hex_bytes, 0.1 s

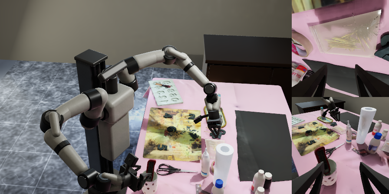R -9 1051 994, 70 27 66, 69 -1 -72, 57. L 378 1200 1404, 19 91 -38, 32 31 89, 45. Base. Camera 1285, 0 56 83, 100 0 0

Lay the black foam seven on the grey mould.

8008008008008008005C484287A82272C8928EB80A800800800
